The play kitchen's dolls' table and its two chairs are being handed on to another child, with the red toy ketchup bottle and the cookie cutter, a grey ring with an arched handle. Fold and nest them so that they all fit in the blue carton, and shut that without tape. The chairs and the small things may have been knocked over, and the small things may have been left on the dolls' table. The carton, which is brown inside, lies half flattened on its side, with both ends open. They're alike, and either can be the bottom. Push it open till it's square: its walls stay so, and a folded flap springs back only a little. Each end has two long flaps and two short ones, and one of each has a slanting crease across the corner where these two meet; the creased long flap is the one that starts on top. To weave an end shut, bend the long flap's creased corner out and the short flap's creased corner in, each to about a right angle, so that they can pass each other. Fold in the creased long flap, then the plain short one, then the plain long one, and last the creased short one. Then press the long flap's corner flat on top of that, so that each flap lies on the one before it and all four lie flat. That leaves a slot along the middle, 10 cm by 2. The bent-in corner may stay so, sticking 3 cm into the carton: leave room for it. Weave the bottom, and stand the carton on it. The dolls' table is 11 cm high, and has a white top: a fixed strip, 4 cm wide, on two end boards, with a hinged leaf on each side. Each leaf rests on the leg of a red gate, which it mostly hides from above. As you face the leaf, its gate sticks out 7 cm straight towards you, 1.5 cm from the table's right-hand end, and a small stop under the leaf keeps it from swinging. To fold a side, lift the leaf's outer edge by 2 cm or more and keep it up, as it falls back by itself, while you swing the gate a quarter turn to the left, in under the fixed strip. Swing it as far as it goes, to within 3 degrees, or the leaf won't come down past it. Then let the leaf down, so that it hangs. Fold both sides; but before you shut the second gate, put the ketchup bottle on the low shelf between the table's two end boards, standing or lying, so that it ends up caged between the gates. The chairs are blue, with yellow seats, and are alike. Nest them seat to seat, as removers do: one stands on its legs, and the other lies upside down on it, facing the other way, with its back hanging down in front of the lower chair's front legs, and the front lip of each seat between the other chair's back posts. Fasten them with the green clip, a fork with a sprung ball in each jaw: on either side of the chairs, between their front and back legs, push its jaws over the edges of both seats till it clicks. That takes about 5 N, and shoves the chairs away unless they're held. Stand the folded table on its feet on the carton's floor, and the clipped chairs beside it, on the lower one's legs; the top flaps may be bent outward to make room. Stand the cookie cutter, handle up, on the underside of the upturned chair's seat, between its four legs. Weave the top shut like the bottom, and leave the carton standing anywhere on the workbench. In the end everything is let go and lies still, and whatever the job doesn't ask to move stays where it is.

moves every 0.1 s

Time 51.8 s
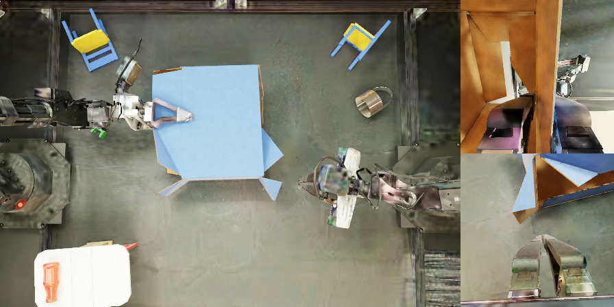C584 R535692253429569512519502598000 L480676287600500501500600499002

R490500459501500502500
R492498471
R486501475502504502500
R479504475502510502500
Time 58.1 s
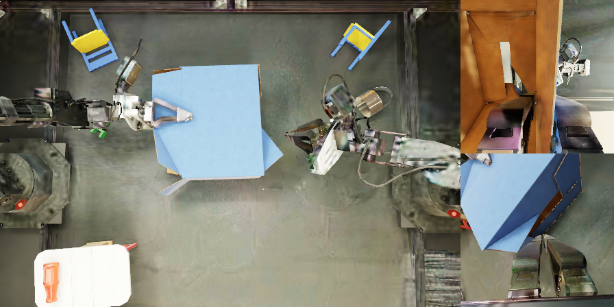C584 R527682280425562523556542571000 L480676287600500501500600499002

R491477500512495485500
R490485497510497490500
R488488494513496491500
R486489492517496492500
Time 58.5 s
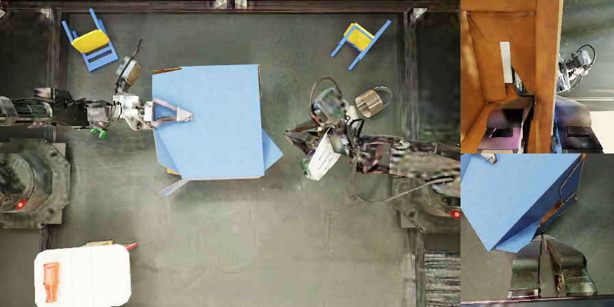C584 R526677279432567530559525577000 L480676287600500501500600499002

R485491489518496494500
R486495490516496496500
R487496493513496498500
R489497495510497499500
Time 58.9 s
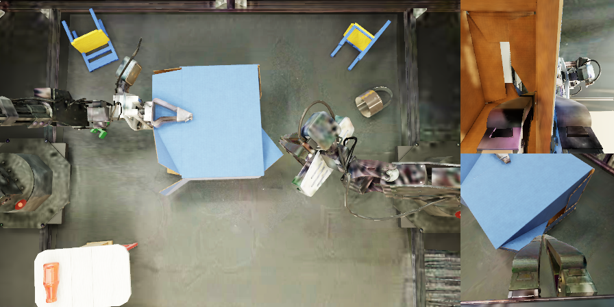C584 R523675275433564539557510582000 L480676287600500501500600499002

R489498494508497499500
R490499493508498499500
R489499493508498500500
R490499493507498500500
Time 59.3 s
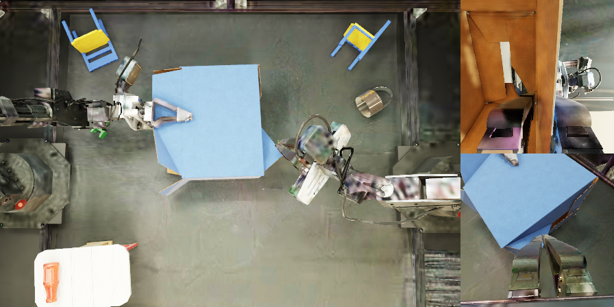C584 R521674273432560542554503584000 L480676287600500501500600499002

R492499496505499500500
R494500498
R495500499
R495501500
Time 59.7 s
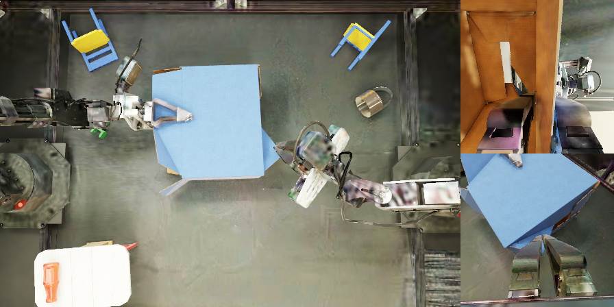C584 R520674272431558543554501584000 L480676287600500501500600499002

R495501499
R495501499
R496500499
R497499500
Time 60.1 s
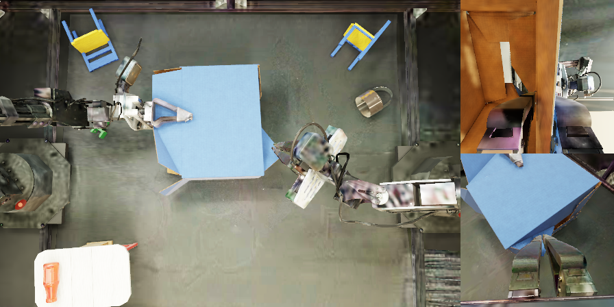C584 R519674272432558544554500584000 L480676287600500501500600499002

hold
hold
hold
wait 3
R505512495
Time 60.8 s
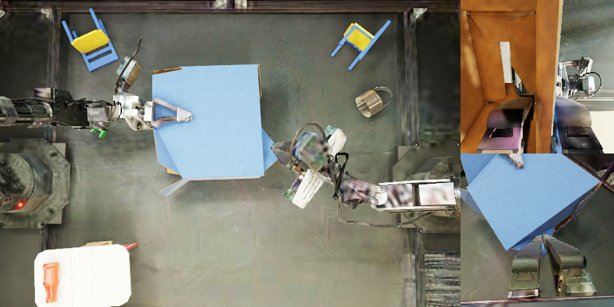C584 R519674272431558544554501584000 L480676287600500501500600499002

R510522490
R511520491
R506521492501498498500
R503523493
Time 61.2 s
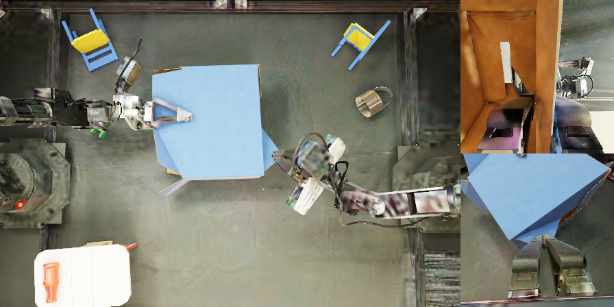C584 R520680268431558543554502584000 L480676287600500501500600499002

R503524492
R503518494
R501514496
R499512498
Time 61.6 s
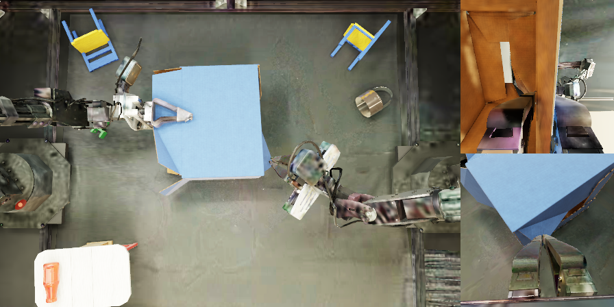C584 R519685266431558543553501585000 L480676287600500501500600499002

R498511499
R496508498
R494505498
R493504498
